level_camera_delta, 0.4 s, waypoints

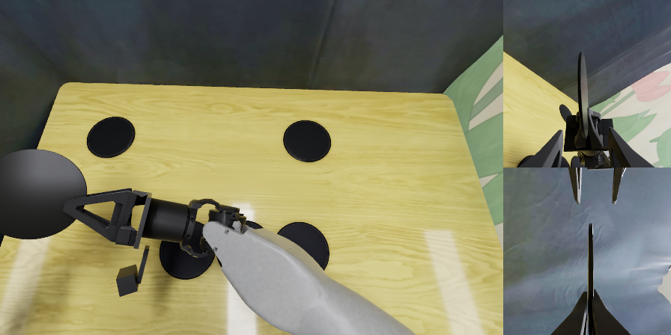R -235 335 90, -91 -40 8, 35 -87 -34, 4. L -331 315 23, 56 -7 83, 43 -83 -36, 38. Camera 547, 0 92 40, 100 0 0

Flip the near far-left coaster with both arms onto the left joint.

R556539481475524477496 L493515509498496516501
